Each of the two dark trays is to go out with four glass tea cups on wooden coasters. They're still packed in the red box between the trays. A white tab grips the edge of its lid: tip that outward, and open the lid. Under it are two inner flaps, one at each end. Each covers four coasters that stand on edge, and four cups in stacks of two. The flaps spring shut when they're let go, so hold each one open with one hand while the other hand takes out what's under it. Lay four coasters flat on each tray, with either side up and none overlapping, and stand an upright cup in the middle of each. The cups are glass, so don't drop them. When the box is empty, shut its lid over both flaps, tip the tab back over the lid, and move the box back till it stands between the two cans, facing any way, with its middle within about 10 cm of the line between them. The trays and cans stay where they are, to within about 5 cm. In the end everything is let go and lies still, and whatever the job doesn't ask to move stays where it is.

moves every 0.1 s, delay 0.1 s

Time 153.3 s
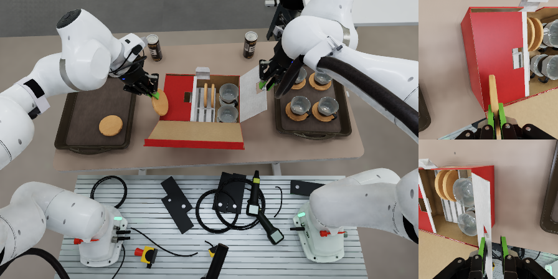C565 R541687385465593491594535496025e600607277 L449688377539592498592461496008e385609264

L468504499500501491492
L467505500499500492492
L468506500499500492492
L468507499499501493492
L468507499500501494492
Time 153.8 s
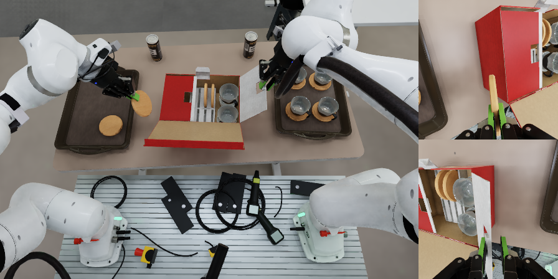C565 R541687385465593491594535496025e600607277 L431691377551586498586449496008e381610260

L469509500500500495492
L469509500500500495492
L468511500500501495492
L467511501500501495492
L469511501499500495492
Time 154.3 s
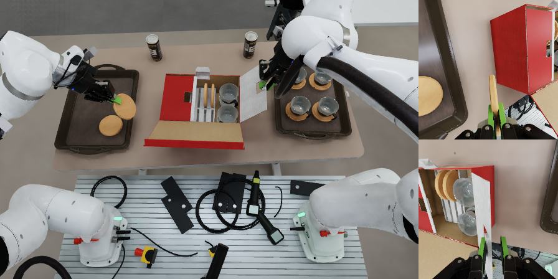C565 R541687385465593491594535496025e600607277 L415696377558581498581442496008e379610260

L469511501499500495492
L468510501500501496492
L468510501500501496492
L468510501499501495492
L468511501499501495492
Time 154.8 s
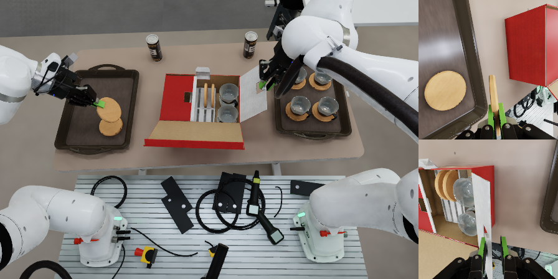C565 R541687385465593491594535496025e600607277 L398702377564576497576436497008e377609266

L468511502500500495492
L469510502500500495492
L469510502500500495492
L468510503500501495492
L469510503500501495492
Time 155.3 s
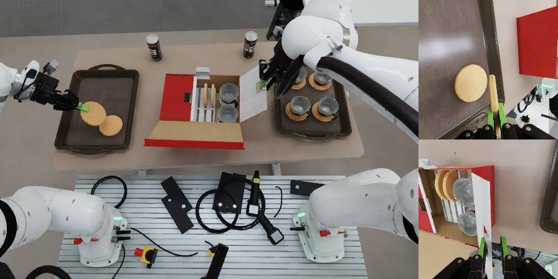C565 R541687385465593491594535496025e600607277 L381708377570571497571430497008e376607278

L468510502500500495492
L470512502500500495492
L474514502500500495492
L484510502500501497492
L492511502
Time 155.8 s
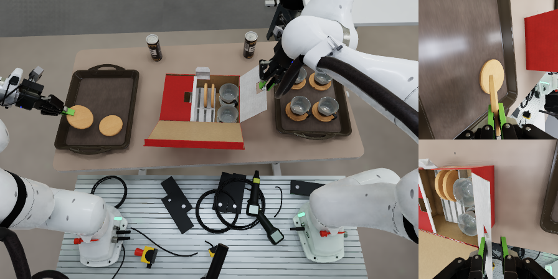C565 R541687385465593491594535496025e600607277 L366715377575566496566425497008e377608294

L496512502500500499492
L494516501
L495514502501500498492
L498505502
L499504500
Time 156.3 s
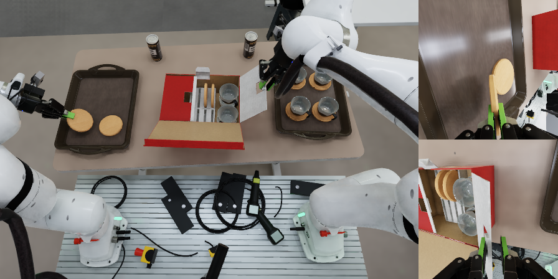C565 R541687385465593491594535496025e600607277 L364722377576565496565424497008e378609304

L500505500
L500508501
L500508501
L500507501
L500506501
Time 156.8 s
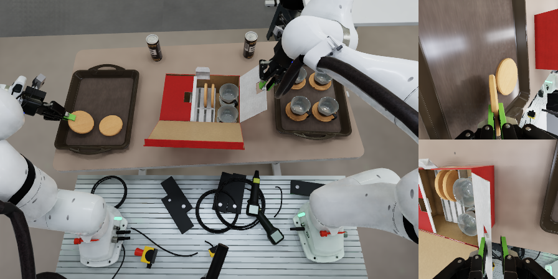C565 R541687385465593491594535496025e600607277 L363725377576565496565424497008e378610307

L500505501
L501502502
hold
hold
hold
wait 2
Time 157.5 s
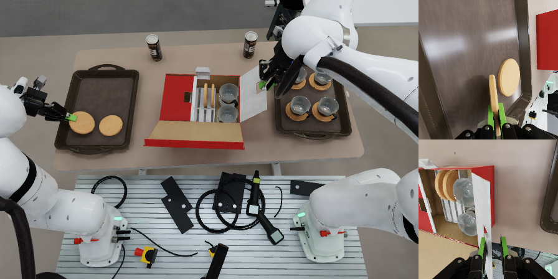C565 R541687385465593491594535496025e600607277 L363726377576564496564424497008e378610308

hold
L500501500500500500540
L500501500500500500540
L499503500500500500540
L498504500500500500531
